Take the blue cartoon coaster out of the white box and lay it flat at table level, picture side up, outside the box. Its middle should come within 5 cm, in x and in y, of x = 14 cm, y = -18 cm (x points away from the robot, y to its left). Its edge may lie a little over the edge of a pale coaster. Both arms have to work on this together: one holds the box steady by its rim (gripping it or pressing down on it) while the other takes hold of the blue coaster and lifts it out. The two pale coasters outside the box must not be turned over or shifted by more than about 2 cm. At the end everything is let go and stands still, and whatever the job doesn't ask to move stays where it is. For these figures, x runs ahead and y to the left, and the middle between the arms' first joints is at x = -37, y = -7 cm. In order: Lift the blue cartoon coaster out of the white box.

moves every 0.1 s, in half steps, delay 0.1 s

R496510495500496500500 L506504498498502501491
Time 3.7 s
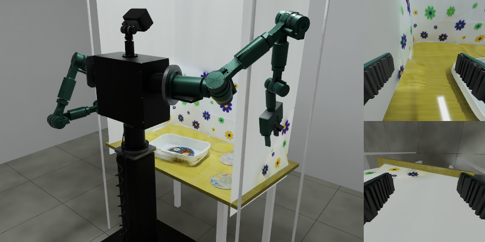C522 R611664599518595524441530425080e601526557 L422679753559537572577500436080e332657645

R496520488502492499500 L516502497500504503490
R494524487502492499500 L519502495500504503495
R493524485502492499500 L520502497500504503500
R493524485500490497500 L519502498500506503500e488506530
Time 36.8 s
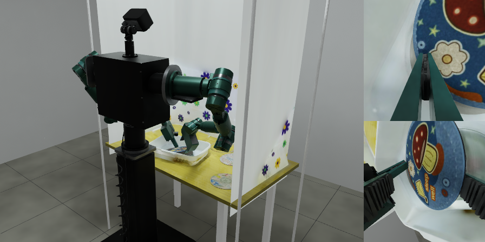C522 R504721705473575561530567432080e560653600 L492736733544590498494501400000e390665718

R497496505
R498498504
R500498503
hold
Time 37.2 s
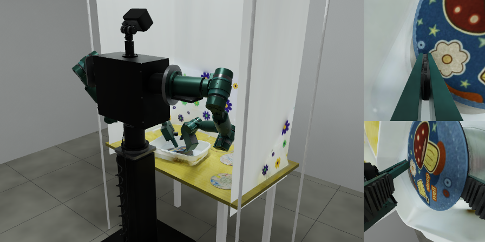C522 R503721706473574561530567432080e560653600 L492735733544590498494501400000e390665718

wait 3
L491474502500500497500
L484450505501498494500
L474448506500496487500
L463452502499496480500
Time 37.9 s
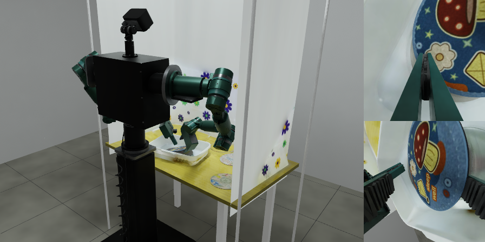C522 R503720706473574561530567432080e560653600 L489727732549587497495500400000e382666718

L452456500500494474500
L443458500499492470500
L453474499500494477500
L466490499500496484500
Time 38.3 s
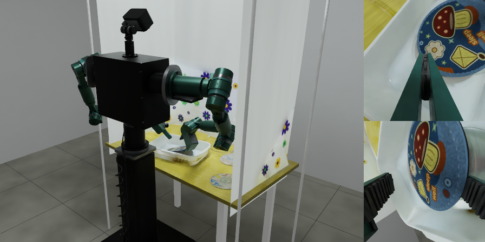C522 R503720706473574561530567432080e560653600 L479719733565576500500500400000e364667714

L473490499500496487500
L474490500500496487500
L477490500500498487500
L474496500500498490500
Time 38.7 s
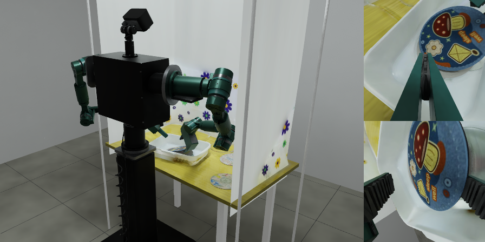C522 R503720706473574561530567432080e560653600 L474716733573569502502501400000e352667710

L474500500500496490500
L476502499500496490500
L479502499500498490500
L480500501501498492500
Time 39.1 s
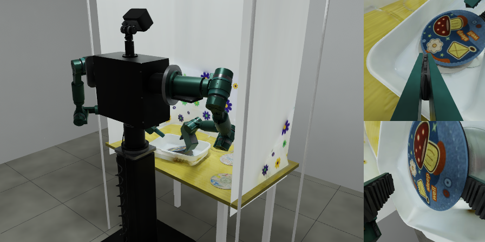C522 R503720706473574561530567432080e560653600 L469716732578563503504500400000e345666707

L483500501501498492500
L487502500
L488502502500498497500
L488502502501498494500
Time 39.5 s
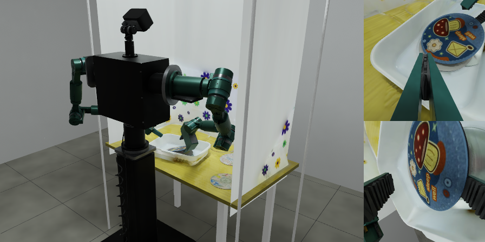C522 R503720706473574561530567432080e560653600 L466716732581559505505500400000e340664705

L489502499
L489502499500498497500
L490502500501498494500
L490504500
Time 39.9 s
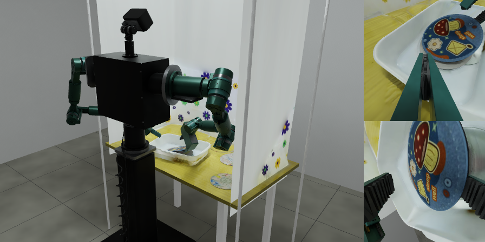C522 R503720706473574561530567432080e560653600 L465716732583555506506501400000e337664704

L490504500500498497500
L493502501
L493502501500500497500
L491500502
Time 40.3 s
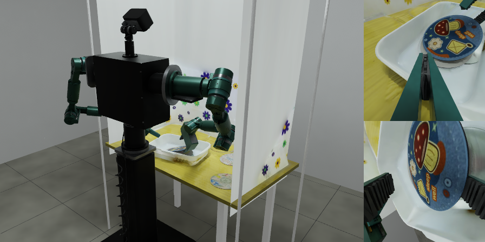C522 R503720706473574561530567432080e560653600 L463716733584554507507501400000e334663703

L491502502500498497500
L493502501502498496500
L492502499500500497500
L490502500500500497500
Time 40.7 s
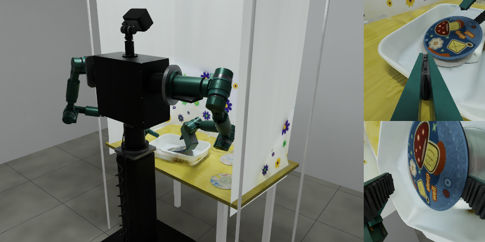C522 R503720706473574561530567432080e560653600 L461716732585552507508501400000e332662702

L491502502500498497500
L494502499
hold
hold
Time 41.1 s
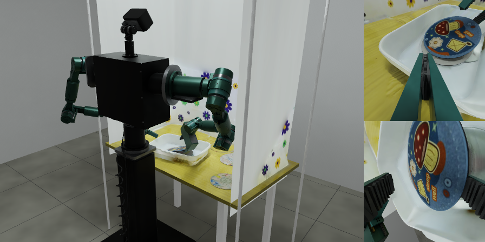C522 R503720706473574561530567432080e560653600 L460717732586551508509501400000e331661702

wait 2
L501504502
L500506500
L500506500
L500506500
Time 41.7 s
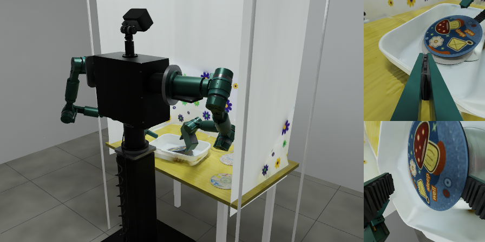C522 R503720706473574561530567432080e560653600 L459718733586551508509501400000e331661702

L500506500
L500508500
L500508500
L500510500
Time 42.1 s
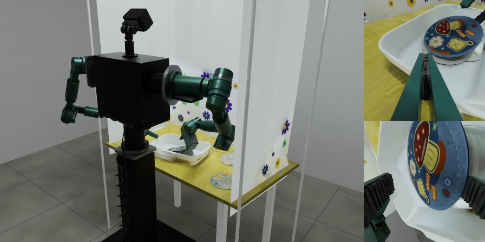C522 R503720706473574561530567432080e560653600 L460718733586550508509501400000e331661703

L500500500
L500500500
L499504498
L499502498
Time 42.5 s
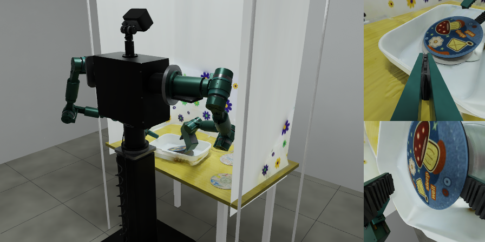C522 R503720706473574561530567432080e560653600 L461718733586550508509501400000e332661703

L497500500
hold
L499504498
L499508498
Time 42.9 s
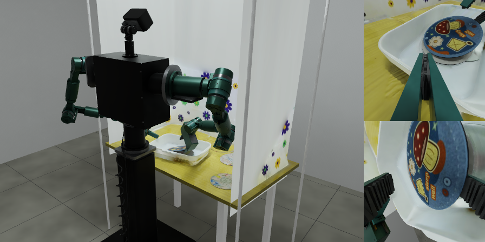C522 R503720706473574561530567432080e560653600 L461718733586550508509501400000e332661703

L497508500
L497506500
L499506498
L499504498
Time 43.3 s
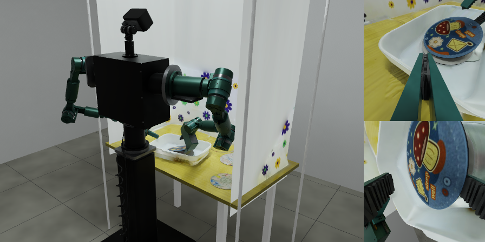C522 R503720706473574561530567432080e560652601 L461718733587549508509501400000e332661703

L497504500
L497506500
L497504500
L497504500
L499506498
R499488506500500500494 L499506498
R499472511500500500494 L497504500
R497468513499500498483 L496504498
R497468513497500500485 L497506500
R496472514498500501477 L497506500
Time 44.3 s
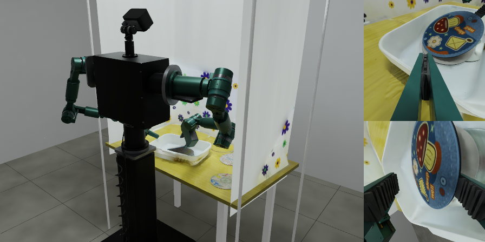C522 R503715709473575560530566431063e560650603 L461718733587549508509501400000e332661703

R498476514500500500481 L497504497
R496480514502500499475 L497506497
R497484515500500500482 L497506500
R494488512500500500477 L497504500
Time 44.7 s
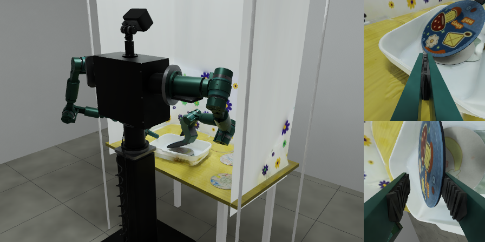C522 R502710712473575560531566431033e560647606 L461718733587549509509501400000e332661703

R498490510500500500483 L497504500
R496492508500500500485 L496506498
R496494508500500500491 L497506497
R497498505500500500487 L499504498
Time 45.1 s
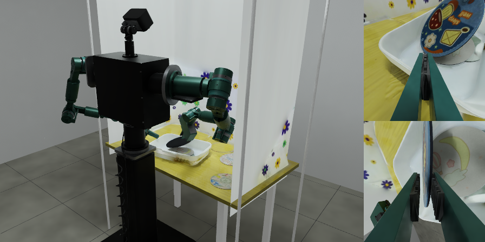C522 R501708714473575560531566431011e559646608 L461718733587549508509501400000e332661703

R498500501500500500490 L497504500
R500500500 L496506498
L496506498
L497506500
R500476503 L497504500
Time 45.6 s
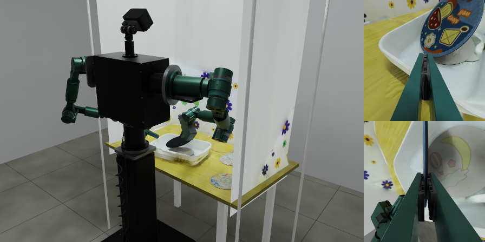C522 R501708714473575560531566431005e558645609 L461718733587549508509501400000e332661703

R499454506 L497504497
R498442510 L499506498
R494436512503500500496 L497506500
R494430515 L496504498
